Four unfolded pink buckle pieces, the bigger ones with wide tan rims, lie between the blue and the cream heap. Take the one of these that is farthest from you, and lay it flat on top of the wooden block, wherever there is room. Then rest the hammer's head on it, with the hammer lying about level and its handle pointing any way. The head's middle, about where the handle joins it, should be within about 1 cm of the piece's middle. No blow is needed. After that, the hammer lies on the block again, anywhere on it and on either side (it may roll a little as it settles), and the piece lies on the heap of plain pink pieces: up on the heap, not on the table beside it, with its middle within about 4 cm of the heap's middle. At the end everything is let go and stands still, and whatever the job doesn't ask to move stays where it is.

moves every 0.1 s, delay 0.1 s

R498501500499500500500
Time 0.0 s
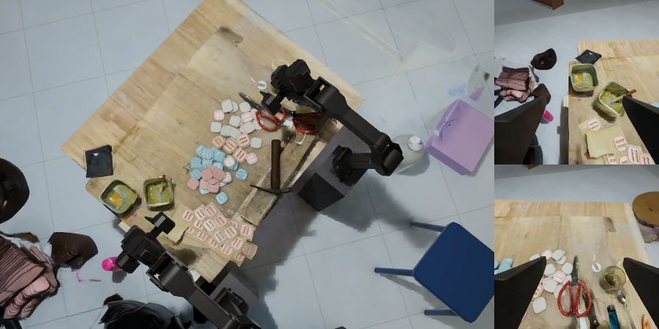C578 R516806386441564549564499577086 L414805270442564550566502575087

R492504499496500499500
R483509498493501498500
R474514497489501496500
R467520495486502495500
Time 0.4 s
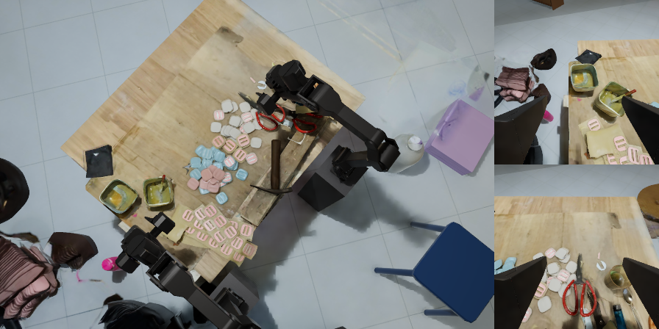C578 R511809385443569545564503577086 L414805270442564550566502575086

R462525491484503493500
R458531487484504491500
R456536482484504490500
R455541477484505489500
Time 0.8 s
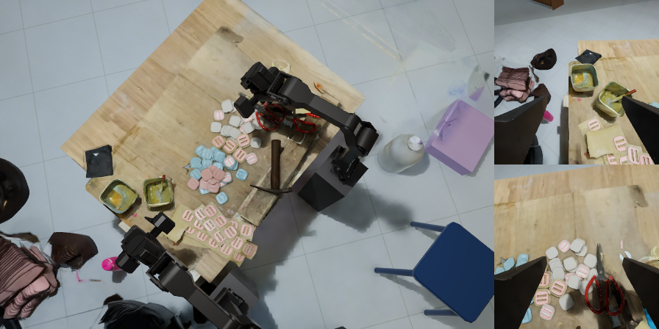C578 R496820381453583531568512572086 L414805270442564550566502575086

R457545473486506487500
R460547470488506486500
R465549468489506486500
R471549467491506486500
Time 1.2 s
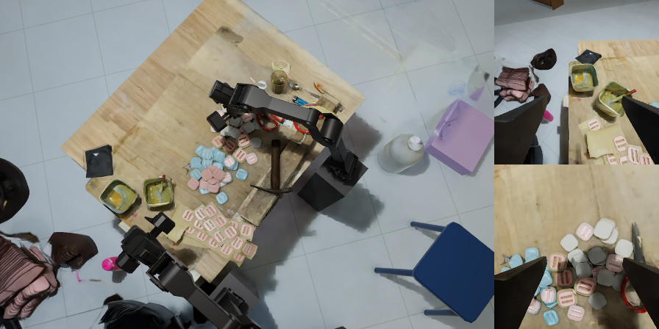C578 R479839369472595517576511564086 L414805270442564550566502575086

R478546468494505487500
R483541470496505488500
R488534474497504490500
R492525481498503493500
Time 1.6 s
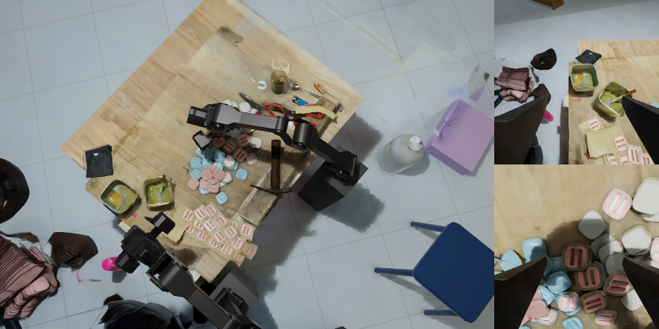C578 R471857357491599510581501558086 L414805270442564550566502575086

R496515489500502496500
R498505496
hold
hold
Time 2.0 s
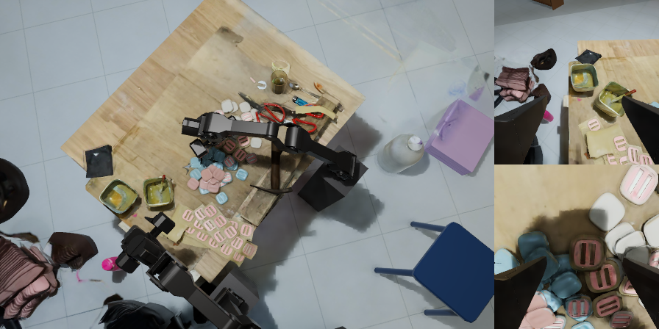C578 R470863352497599510582497557086 L414805270442564550566502575086

hold
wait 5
R500503502499501499460
R501505504498503498460
R501506503497504497471
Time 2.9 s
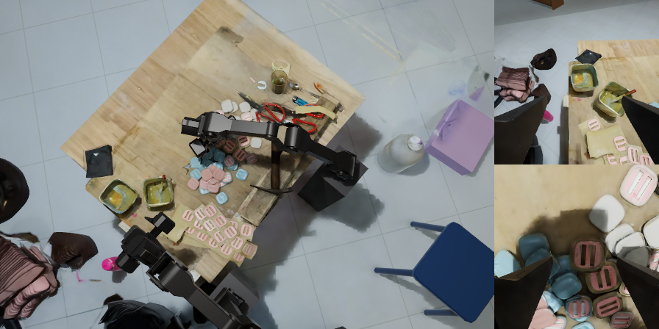C578 R470863353497599510583497556061 L414805270442564550566502575086

R501506503498503497493
R501504502498502497509
R501504502498502498500
R500504502498503498500
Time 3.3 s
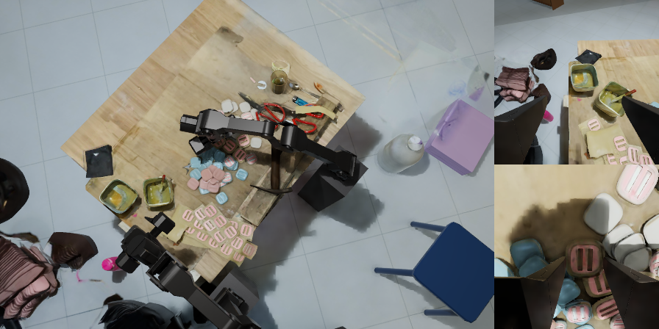C578 R470865354502600507585495552041 L414805270442564550566502575086

R500505502
R500505500
R501505500
R500505500
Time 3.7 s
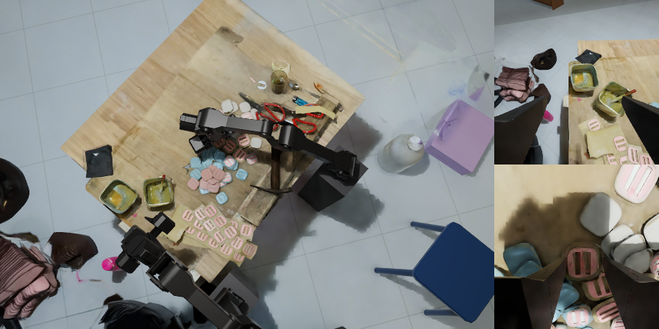C578 R470867355504600506586494550041 L414805270442564550566502575086

R501505500
R500505500
R500504500
R500504500
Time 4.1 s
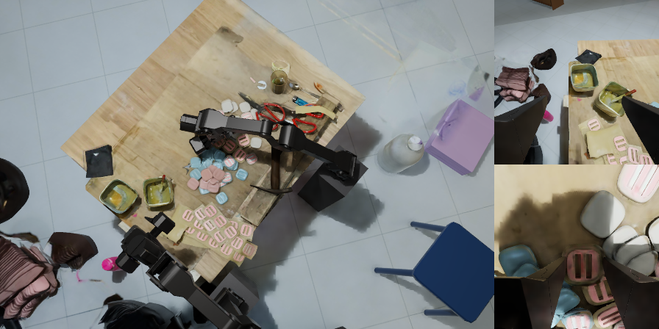C578 R470868355503600506586494550041 L414805270442564550566502575086

R500504500
R501503500
R501503500
R500502500
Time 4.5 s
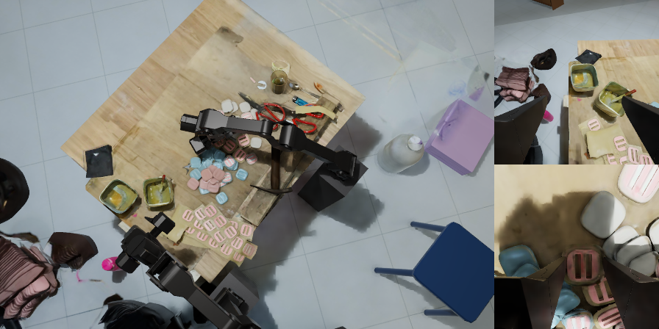C578 R470869355503600506586495550041 L414805270442564550566502575086

R500502500
hold
R501502500
hold
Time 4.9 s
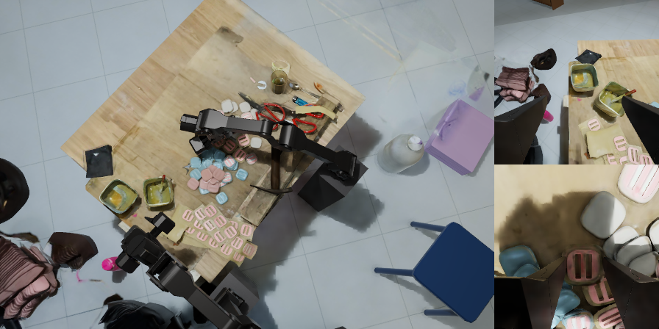C578 R470869355503600506586495550041 L414805270442564550566502575086

hold
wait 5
R501502500500500500495
R501502500500500500495
R500502500500500500495
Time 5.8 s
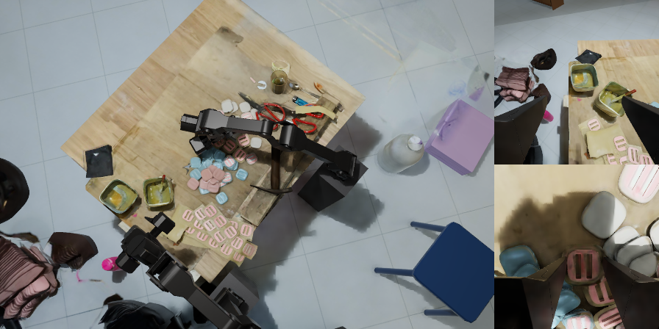C578 R470869355502600506586496550038 L414805270442564550566502575086

R500501500500500499495
R500500500500500499495
R500501500500500500495
R501495500500500501507
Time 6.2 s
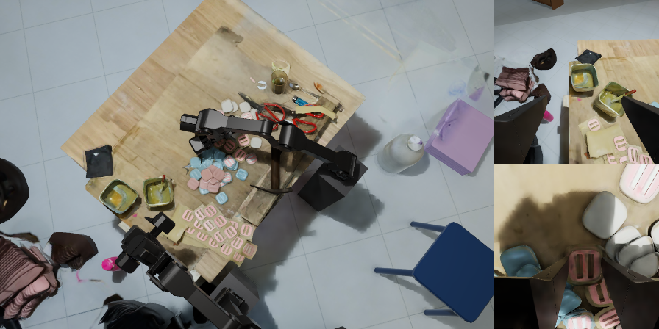C578 R470869355502600505586495550035 L414805270442564550566502575086

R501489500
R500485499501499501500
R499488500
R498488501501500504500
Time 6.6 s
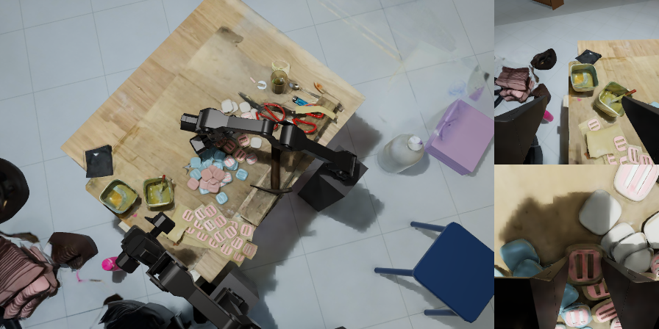C578 R471866355503600505586495550031 L414805270442564550566502575086

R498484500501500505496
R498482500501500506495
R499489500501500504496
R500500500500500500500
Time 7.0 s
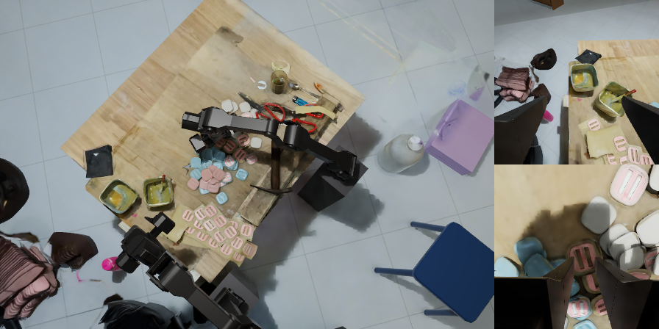C578 R470862355497600507586499551024 L414805270442564550566502575086

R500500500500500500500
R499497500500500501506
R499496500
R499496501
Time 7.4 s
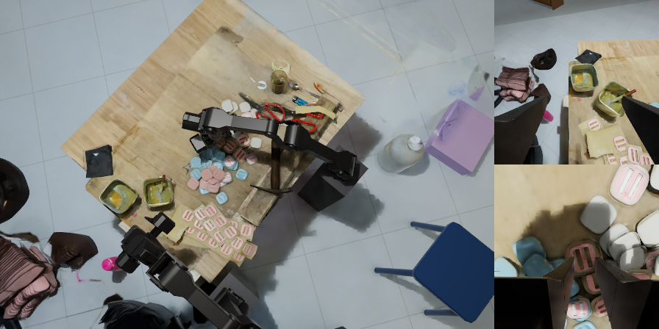C578 R471863355498600507586498551022 L414805270442564550566502575086

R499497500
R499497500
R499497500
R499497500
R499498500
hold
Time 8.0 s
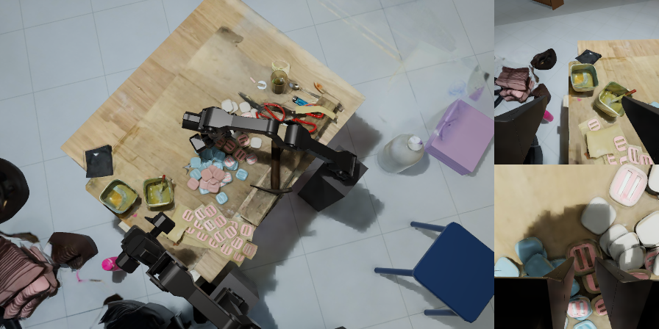C578 R470862355497600507586499551022 L414805270442564550566502575086

hold
hold
R499500501500492500536
R499500500499485499536
R499500500499480498522
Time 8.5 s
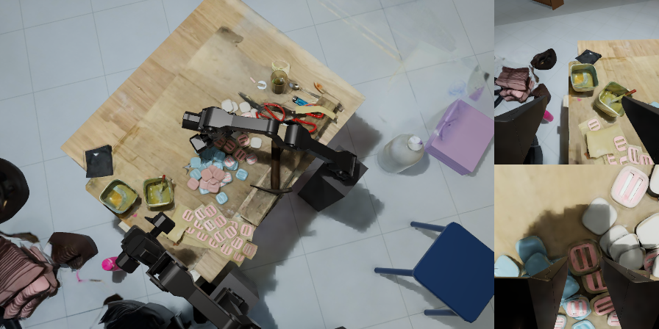C578 R470862355497600506583499556047 L414805270442564550566502575086

R498500500499481499500
R499502499499488499500
R500502500500496500500
hold
